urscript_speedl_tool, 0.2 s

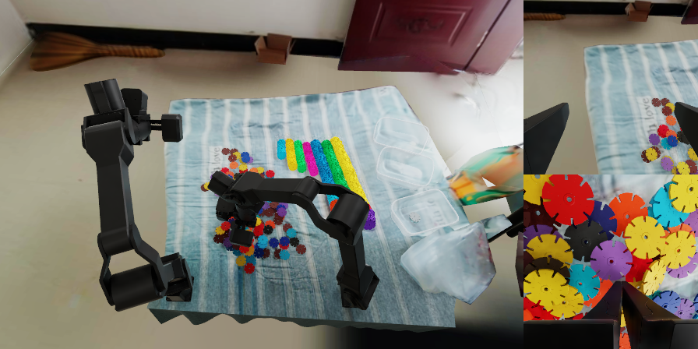R -40 848 395, -1 99 16, 21 -16 97, 0. L -272 562 525, 5 63 78, 100 -1 -5, 86. Camera 862, 0 83 55, 100 0 0

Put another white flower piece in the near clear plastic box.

speedl(in_tool([-0.016, -0.010, 0.007, 0.27, -0.07, 0.01]), a=5) # right
rq_move(255) # right
speedl(in_tool([0.000, 0.000, 0.000, 0.00, 0.00, 0.00]), a=5) # left
rq_move(0) # left
